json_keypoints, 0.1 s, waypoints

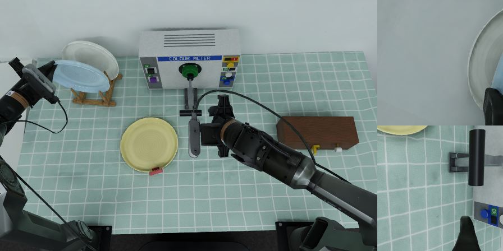R 283 -53 218, 59 25 -77, 79 0 61, 39. L 453 387 217, 91 -33 -25, -38 -43 -82, 3. Camera 3 -5 858, 38 2 -92, 0 -100 -2
{"right": {"points": [211.9, -82.7, 309.6, 259.7, -52.5, 199.7, 306.4, -52.5, 235.9]}, "left": {"points": [343.4, 426.2, 247.9, 448.3, 382.2, 208.0, 457.0, 392.1, 226.6]}}

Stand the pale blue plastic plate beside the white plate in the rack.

{"right": {"points": [213.2, -82.7, 310.2, 259.7, -52.8, 199.5, 307.5, -52.5, 236.0]}, "left": {"points": [344.1, 423.1, 235.0, 448.6, 380.8, 192.8, 456.7, 389.4, 208.9]}}
